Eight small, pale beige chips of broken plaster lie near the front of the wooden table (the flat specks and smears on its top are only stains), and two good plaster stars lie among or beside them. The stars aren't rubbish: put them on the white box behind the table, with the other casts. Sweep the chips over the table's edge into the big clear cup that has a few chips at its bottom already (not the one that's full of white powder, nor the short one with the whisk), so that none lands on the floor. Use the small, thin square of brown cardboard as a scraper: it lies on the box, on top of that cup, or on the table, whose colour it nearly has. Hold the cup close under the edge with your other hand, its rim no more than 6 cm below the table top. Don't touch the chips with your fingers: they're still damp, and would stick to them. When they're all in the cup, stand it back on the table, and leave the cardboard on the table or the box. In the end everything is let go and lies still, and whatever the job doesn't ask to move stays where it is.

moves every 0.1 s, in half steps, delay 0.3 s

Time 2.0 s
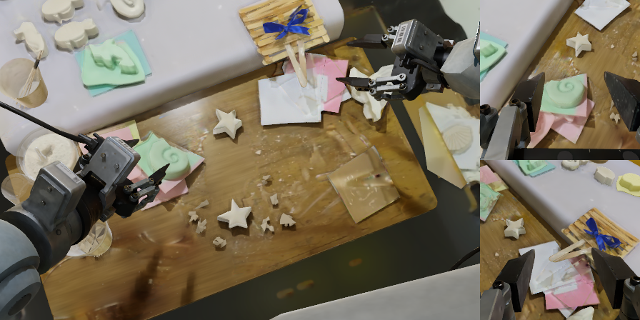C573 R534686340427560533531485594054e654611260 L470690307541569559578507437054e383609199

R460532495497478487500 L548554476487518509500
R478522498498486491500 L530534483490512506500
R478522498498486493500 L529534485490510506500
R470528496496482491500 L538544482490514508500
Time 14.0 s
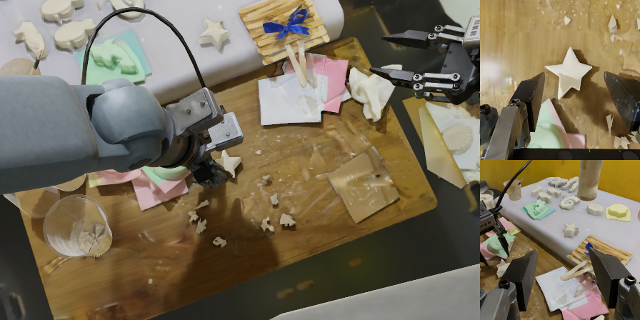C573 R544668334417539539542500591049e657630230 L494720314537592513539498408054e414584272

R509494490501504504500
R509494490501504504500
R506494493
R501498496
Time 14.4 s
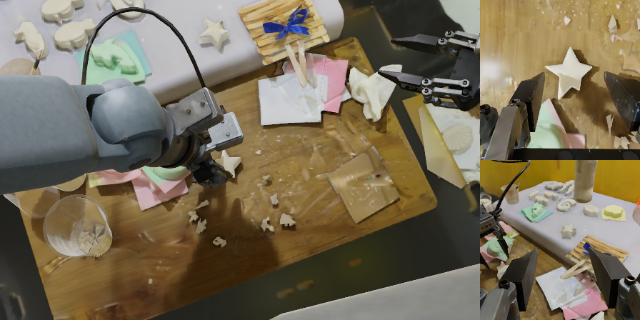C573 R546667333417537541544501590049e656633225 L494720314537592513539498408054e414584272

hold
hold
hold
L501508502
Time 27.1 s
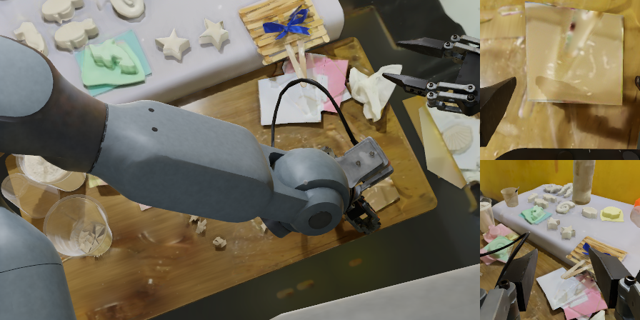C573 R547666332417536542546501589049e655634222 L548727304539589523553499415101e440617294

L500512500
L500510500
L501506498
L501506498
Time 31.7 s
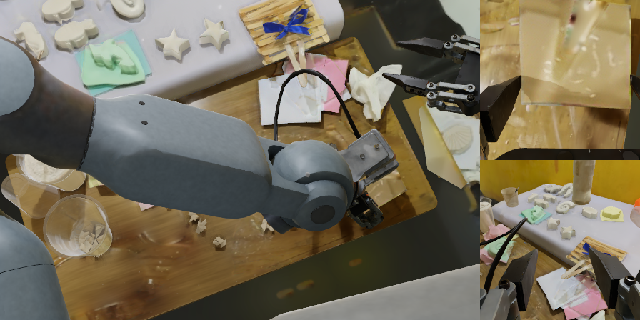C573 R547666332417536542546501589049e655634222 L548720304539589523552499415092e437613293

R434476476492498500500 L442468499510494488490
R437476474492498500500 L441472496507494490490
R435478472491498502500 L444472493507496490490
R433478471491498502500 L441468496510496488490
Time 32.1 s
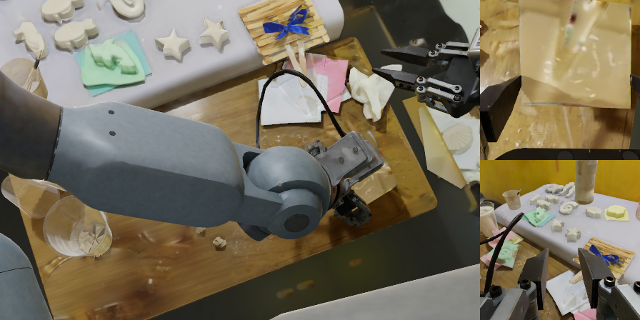C573 R541664330417537542547506588029e656633224 L541716306543586528554500416092e429612289

R430478468490498499500 L435468495510494488490
R431480471488498499500 L438468493510494488490
R435482472487498501500 L437466495510494486490
R439486473487498501500 L437466495510494486490
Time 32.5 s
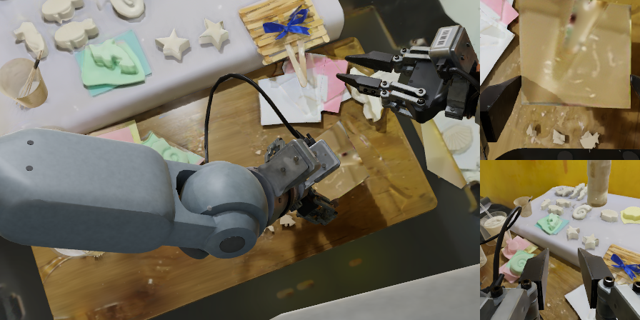C573 R528660326417539540548512587028e657630232 L529709306549580536558501418092e413609278

R447492475484498500500 L437468497508494488490
R452496478479498500500 L437468497508494488490
R459500482479500500500 L435466501510494488490
R461502485479500500500 L436468499510494488490
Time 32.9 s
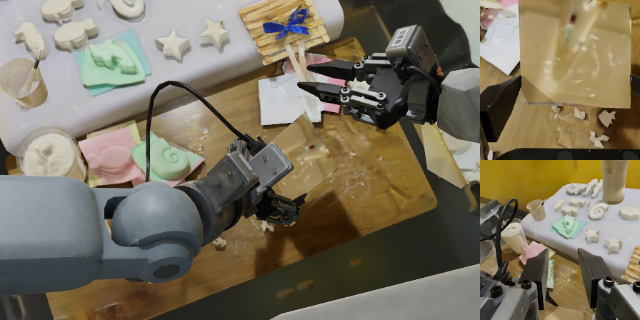C573 R515656320417543535548524585028e657622247 L514702306555571545562502421092e395607257

R461502485477500502500 L435466501510492486490
R464502488477500500500 L435468501510492486490
R465502490479500500500 L435466501510492488490
R463502490479502502500 L435466503510492488490
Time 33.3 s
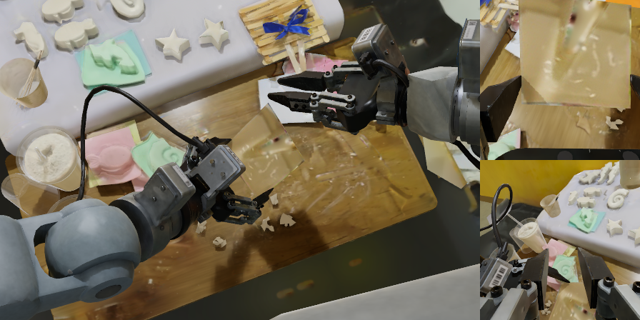C573 R507657317416547528547537580028e655614259 L503695306559563551565502424092e386607237

R464504488477502502500 L439464504510494486490
R462504487477500500500 L434466505510492486490
R461504489477500500500 L429466509512492487490
R463504490477502500500 L431466508512492487490
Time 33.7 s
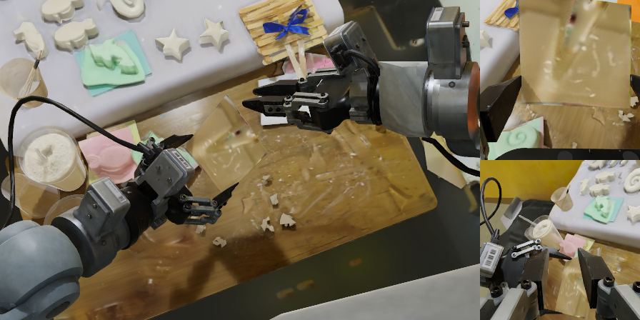C573 R500657314416550520547551572028e650605270 L490688306562553558568501427092e382611209

R463506490477502500500 L431468508511492489490
R465504490479500500500 L438470508509492490490
R471504494483500502500 L446474508508492492490
R476502496487500501500 L461480508508496494490
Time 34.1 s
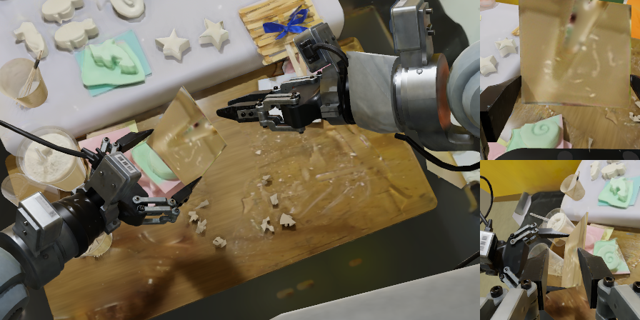C573 R492658312416552512548563562028e644598281 L478682306564543564571500429092e385620185

R476506496492500500500 L472486505504498495490
R476508497494500500500 L476492504503498497490
R478510498494500500500 L481494503
R482508499496500501500 L485496500501498498490
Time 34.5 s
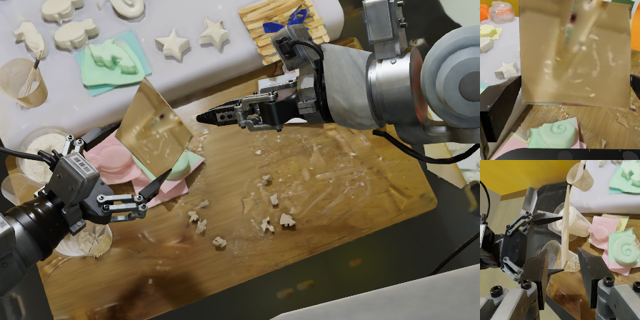C573 R487658310415553506547570554028e638594287 L469677307564535568573499432092e390625173

R484506500496500501500 L487496501
R490504499 L492498500501498498490
R489504501 L496500501
R487506501
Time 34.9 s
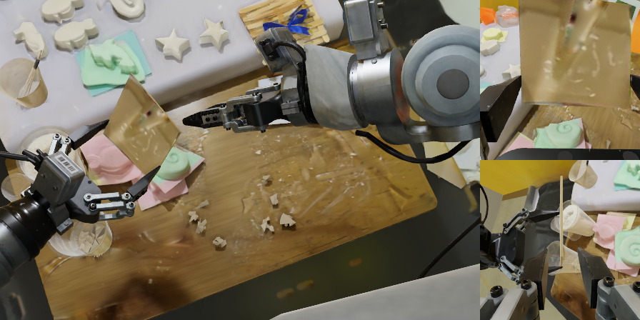C573 R483660309415553504547572551028e633593292 L465675307564533570574499433092e392627171

R485508500
R491504502
R496500501
hold
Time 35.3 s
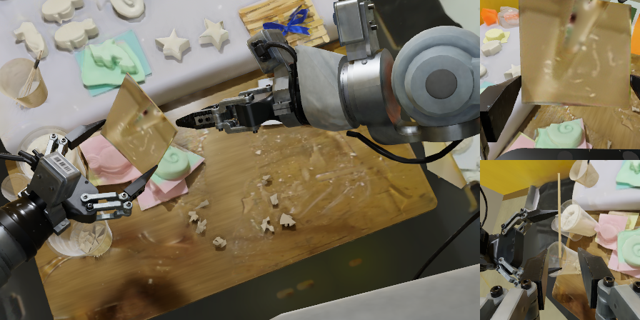C573 R481662310415553504547572551028e631593294 L465675307563533570574499433092e392627170

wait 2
R487506501
R475514501
R465522501
R458526501
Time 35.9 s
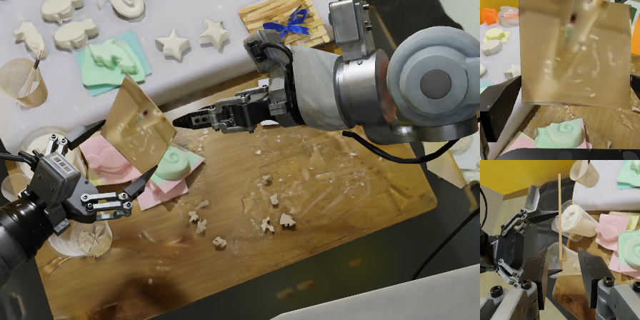C573 R480662310415553504547572551028e630592296 L465675307563533570574499433092e392627170

R462524502
R468520502
R482512503e485518517
R494504500e498516506
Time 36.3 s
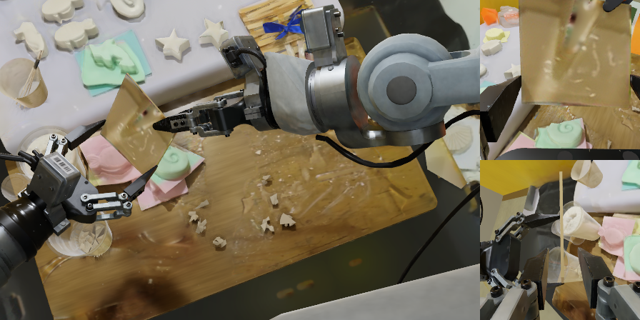C573 R473666310415553504547572551028e622592302 L465675307563533570574499433092e392627170

R499500502500500500472
R501500502500500500472
R502500501500500500482
hold
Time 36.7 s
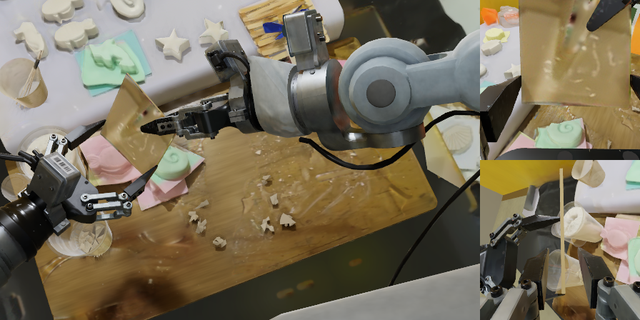C573 R469668310415553504547572551023e619594306 L465675307563533570574499433092e392627170

hold
hold
L500500500500500500514
L500500500500500500510
L500500500500500500508
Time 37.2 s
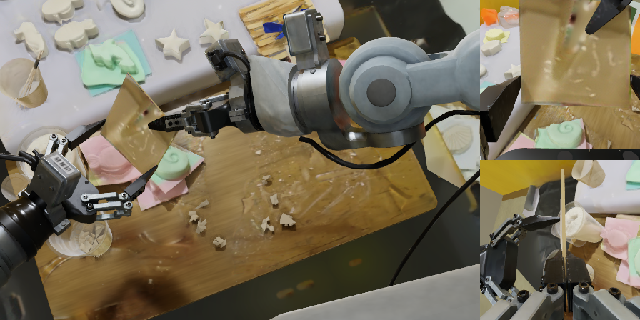C573 R470668310415553504547572551002e619594306 L465675307563532570574499433092e392627170

hold
hold
hold
hold
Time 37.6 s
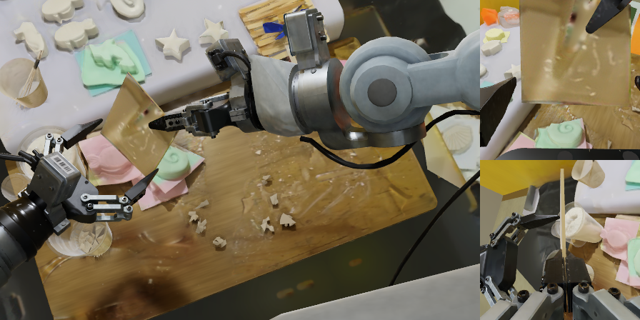C573 R470668310415553504547572551002e619594305 L465675307563533570574499433101e393627169

L491496489
L483490481
L485490486
R503502505 L489490489
R506502508 L491492487
R508502510e514516495 L489492489
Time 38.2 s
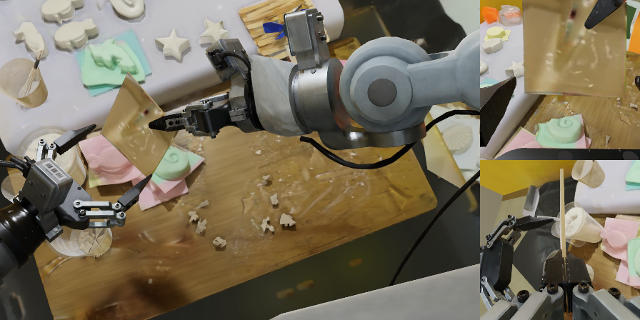C573 R470668310415553504547572551002e619594305 L462674305563533570575499433101e395628166

R508502510e514518495 L491492489
R504500507 L496494493
R506500510 L499496498
R507500512 L502498499
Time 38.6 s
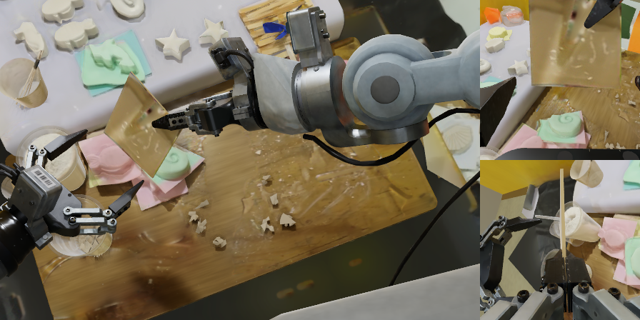C573 R471668311415553503547572551002e620595305 L460673303563533570575499433101e397629162

R508502515
R506502510
R502500507
hold
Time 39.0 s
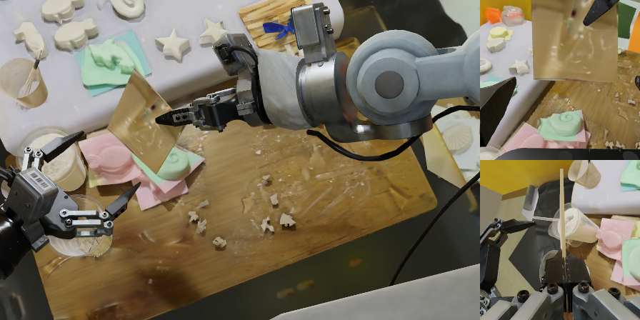C573 R472668312415553503547572551002e622597304 L460673302563533570575499433101e398630161

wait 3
R510506503502496499498 L491506489499498502500
R518514503505492497498 L481512478
R531522507509488496498 L468522464496494501500
R538526506514484495498 L456530455495492503500
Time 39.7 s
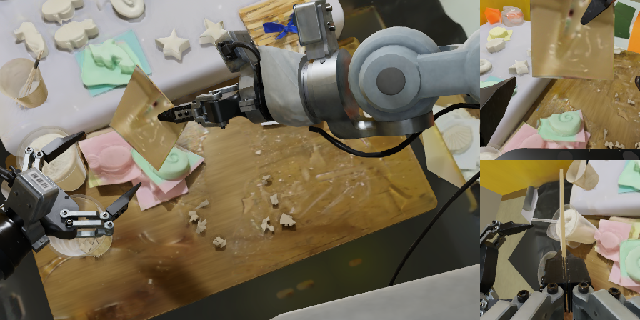C573 R473669313415553503547572551002e622597304 L460673302563533570575499433101e399630160

R537528508512484495498 L455530454495492503500
R538528506512484495498 L456534457495492503500
R541530509514484494498 L456538455495490505500
R543532508514482494498 L455542452493490504500e551500458
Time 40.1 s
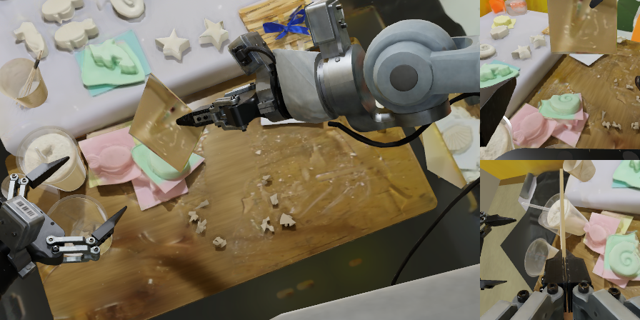C573 R479674313417555497542566562002e626598301 L453678293560536572577499436101e408630150

R525518507507490496498 L473524472496494501500e532506476
R525518509507492496498 L471530477498494501500
R532522505512484495498 L469542469498496501500
R542530507512482495498 L460556458495492503500
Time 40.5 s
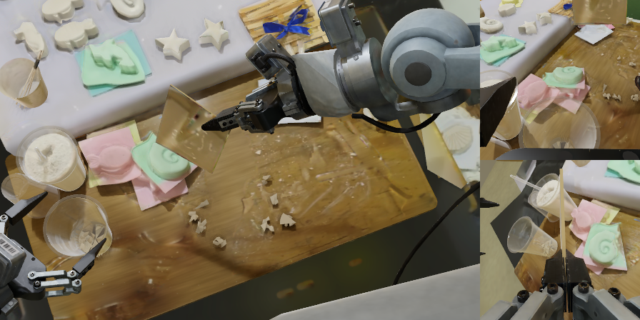C573 R486679313419559493537559572002e629598299 L446684285555540573580499440101e416629143

R527518507507490498498 L474536474496494501500
R527520507507490496498 L476536475496496501500
R534526503512484495498 L471546469498496501500
R543530508514482494498 L461560460495492503500
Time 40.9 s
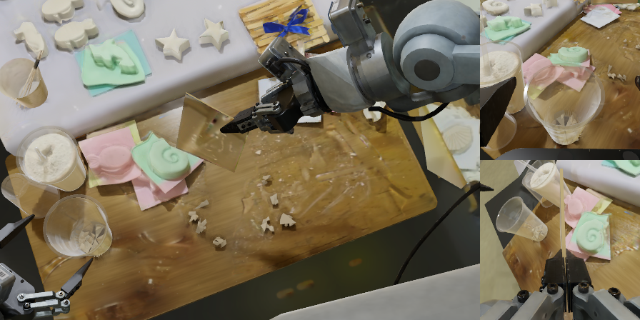C573 R492684314422562489531553579002e630598297 L440691279552542574582499443101e420628140

R549536509516478494498 L471564471494492500500
R556540509519474493498 L481564484496494501500
R539528511512486495498 L489542495
R537526510512486495498 L498522506
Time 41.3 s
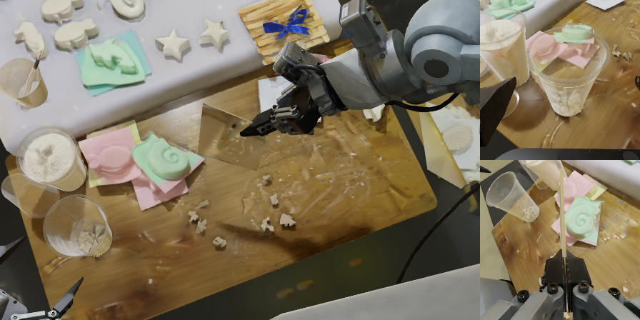C573 R499689314426565485522544587002e632599296 L435700273549544575584499445101e422628138

R542530505516480496498 L503514513
R537528508512484495498 L505512512
R529522506509488496498 L500508506
R526518505509488496498 L499504504
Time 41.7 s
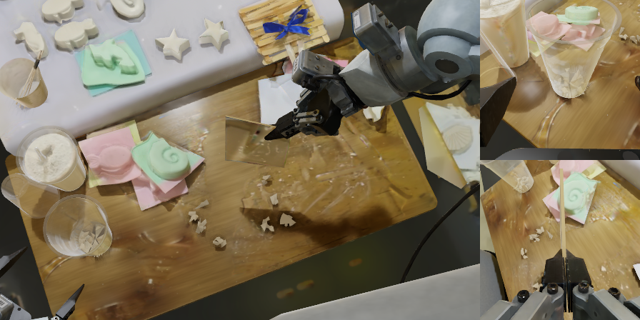C573 R508696314431570482510534593002e632598295 L434708272548545575585499447101e421629139

R524516503507488496498 L497502503
R519512505507490498498 L497500503
R513510506506494500498
R510508503504496499498 Le505508497
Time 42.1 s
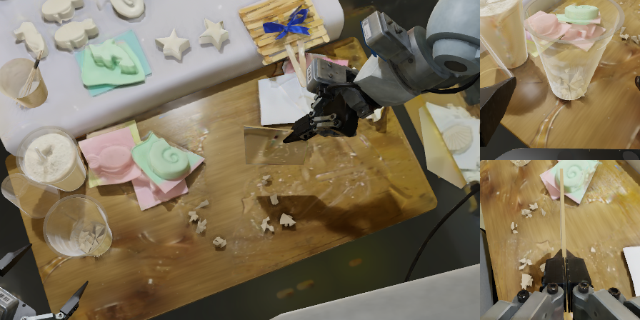C573 R515701315435574480502528596002e633598295 L435709273548545575585499447101e420630140

R510506501504494499498 Le507508498
R512506503504494499498
R512508503504494499498
R510506503504496499498
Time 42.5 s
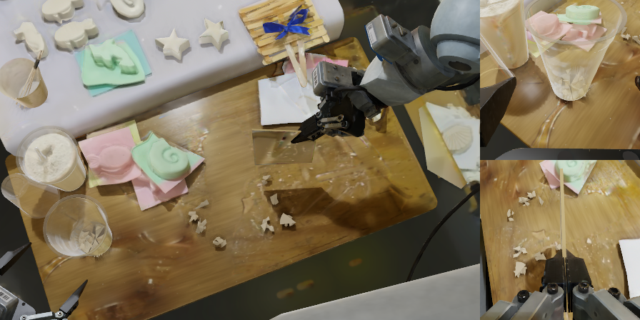C573 R518703315437575479497524597002e633598295 L434709274548545576585499447101e420631140

R504502501
R499500502
hold
hold
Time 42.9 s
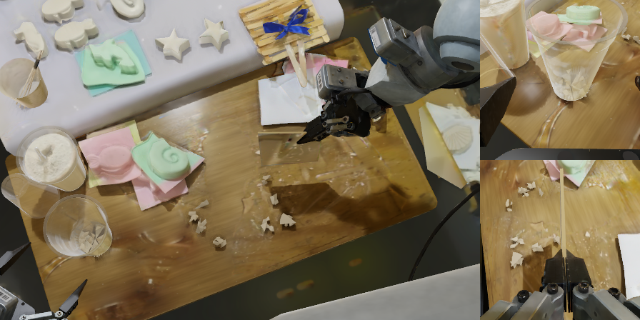C573 R520705315439576480494522597002e633598295 L434709274548545575585499447101e421631140

L506504510
L513506520
L523508537
L531508546
L535506547
L533506544
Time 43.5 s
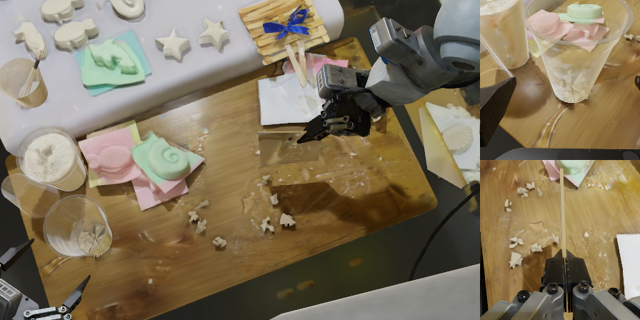C573 R520704316438576480494521598002e633598294 L435710276547546576585499448101e419633141

L524502534
L517498521
L508498510
L505498505
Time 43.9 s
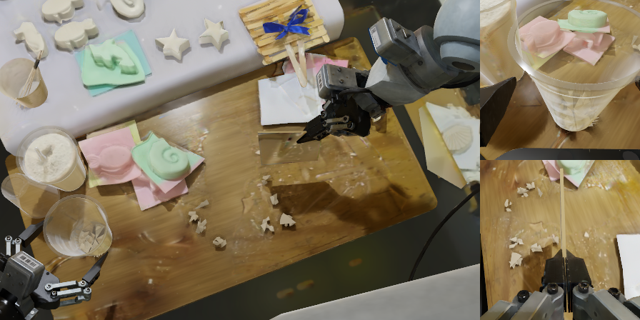C573 R520705316438576480494521598002e633598294 L441712285547545575585499447101e414637147

L501498502500500500460
L499498502500500500460
L499498502500500500464
L501498502500500500480
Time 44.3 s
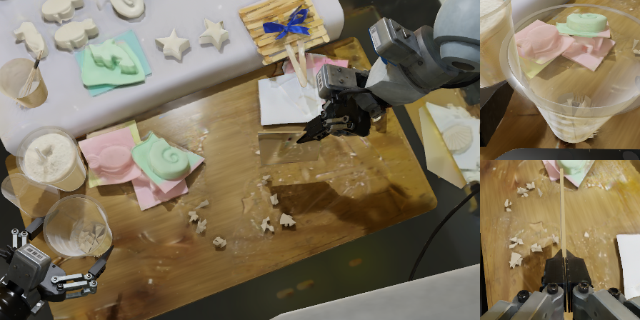C573 R520705316438576480494521598002e633598294 L442712287548545575585499447092e412638148

L500498500500500500480
L502498501500500500480
L500490500
L502482499
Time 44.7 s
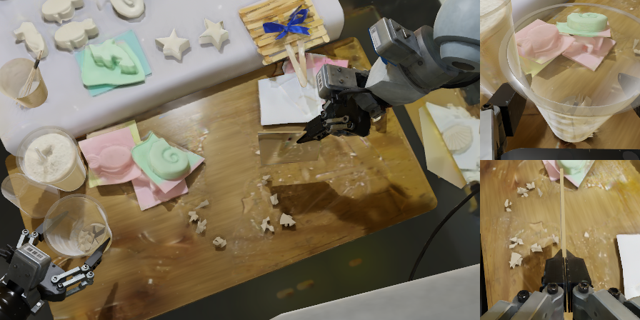C573 R520705316438576480494521598002e633598294 L442712287548545575585499447077e412638148

L501468498
L502458499
L502464501
L502474499
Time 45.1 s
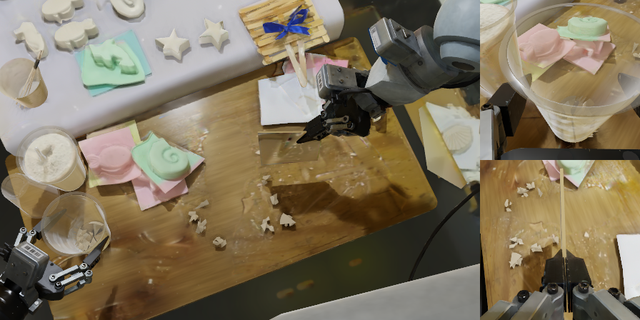C573 R520705316438576480494521598002e633598294 L442710287547546575585499447077e412637148

L501488498
L501496498
hold
hold
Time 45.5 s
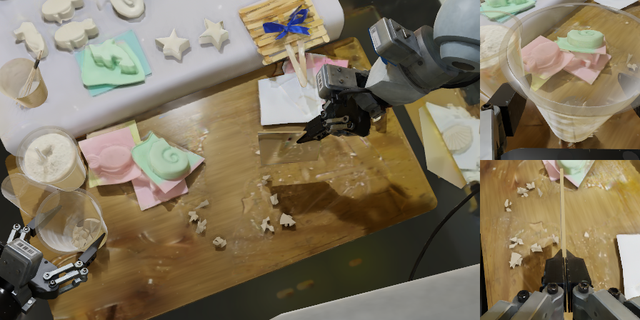C573 R520705316438576480494521598002e633598295 L442703287547545575585499447077e414636146

R491506502 L521502491500504500490
R480510505 L542502485498508499490
R481518503 L562504478499512498490
R484522504 L570506474499514498490
R489526503 L574506473499514498490
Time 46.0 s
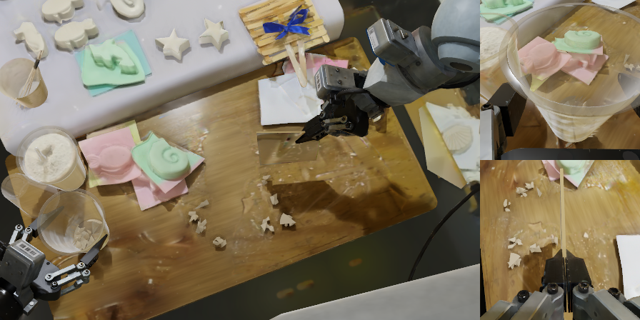C573 R519705316439576480494521598002e632598296 L444703286549546574584499446077e414635146

R491516502 L548502484498508499490
R498510501 L548502482498510499490
R498508501 L560504477498512499490
R499512502 L574504473499514498490
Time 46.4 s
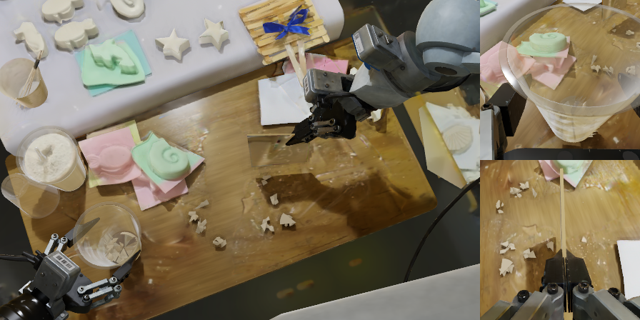C573 R516710316439576480494521598002e628599299 L458704281556546569579497438077e414633146

R500508500 L550502483499510498490
L550502483499510498490
L560504479498512499490e494506507
L573502475499514498490e491508510
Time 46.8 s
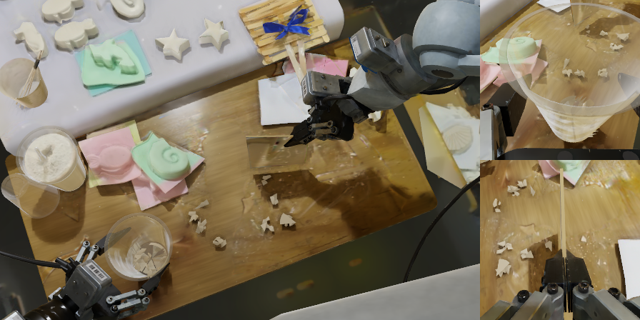C573 R516712316438576480494521598002e628600300 L469705277561546564574496432077e412633147

L550500485501510498490
L550502483501510498490
L560502479500512500490
L573500475499514498490
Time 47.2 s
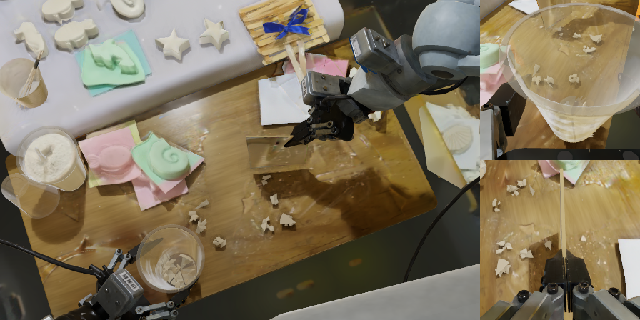C573 R516712316438576480494521598002e628600300 L479706273566547559569495427077e411633148

L550498485499510498490
L548502484499510498490
L559504481498512499490
L573502475499514498490
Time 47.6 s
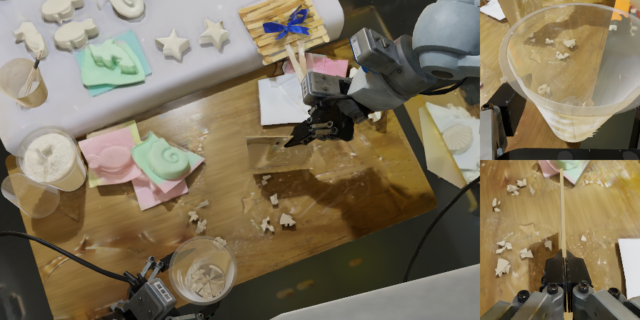C573 R516712316438576480494521598002e628600300 L492707269571546552562493422077e407635152

L550498485501510498490
L548500482501508498490
L558504479500512500490
L573500475499514498490
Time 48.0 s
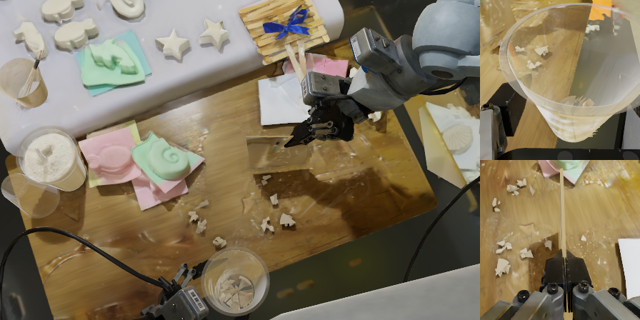C573 R516712316438576480494521598002e628600300 L502708265575547547556492418077e405639156

L549498487499510498490
L547506486499506496490
L555520482499506498490
L556522478496506499490
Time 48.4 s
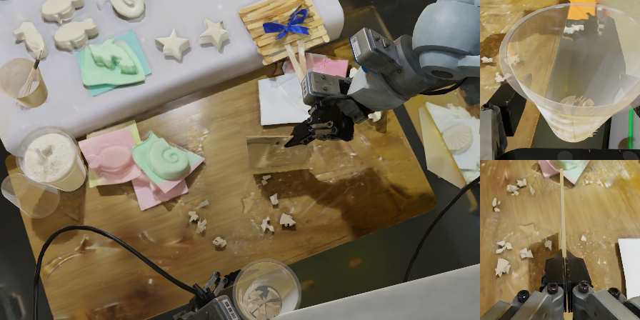C573 R516712316438576480494521598002e628600300 L513709261579547540550491414077e405646159

L532540490494494498490
L513562499494484498490
L505578497492480500490
L502580494491480502490
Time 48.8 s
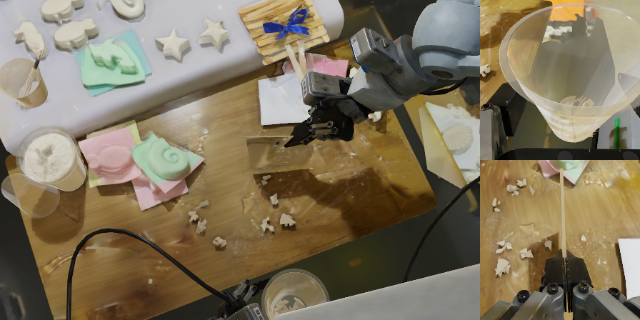C573 R516712316438576480494521598002e628600300 L523712258580546538547490412077e410654158

L499580496491480502490
L499580496492478500490
L499554496494486500490
L500558494494488500490
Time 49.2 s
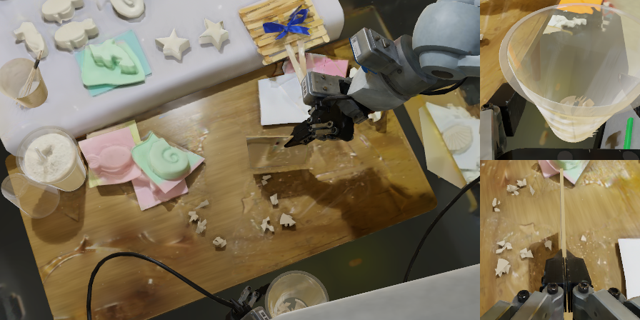C573 R516712316438576480494521598002e628600300 L523726259574548546559487420077e419659153

L497566503496484501490
L499564498495486503490
L498558501497486503490
L496556505499486502490
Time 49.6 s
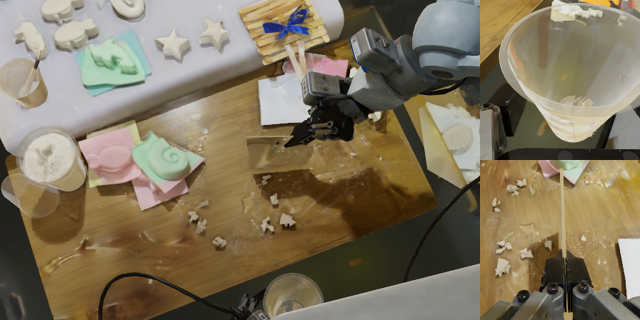C573 R516712316438576480494521598002e628600300 L523739259568550554569483429077e427662150

L498544501498492501490
L493530510499492504490
L491520525501488502490
L493514517499490502490
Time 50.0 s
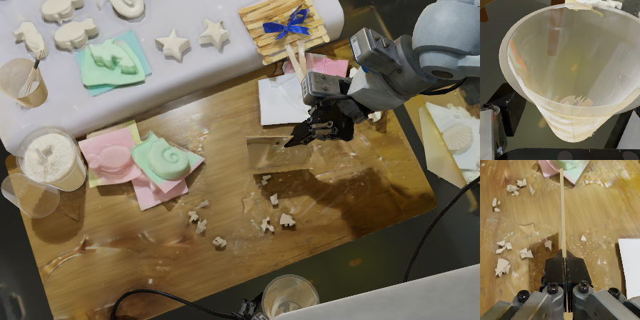C573 R516712316438576480494521598002e628600300 L522748259563551558574483435077e434665148

L494510515503496503490
L493504519506498502490
L493504519506498502490
L493504517505498504490
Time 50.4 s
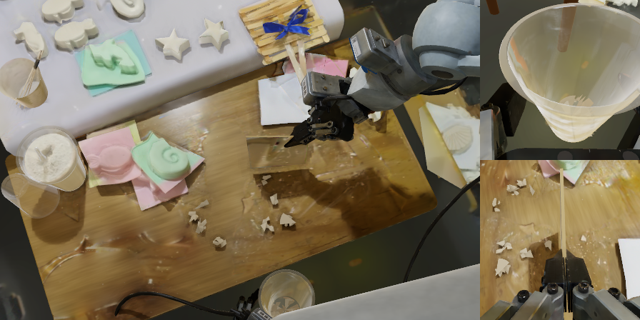C573 R516712316438576480494521598002e628600300 L521752263558552562578485440077e438668148

L494504515
L494504513506500502490
L494504515506500502490
L494506513503500503490
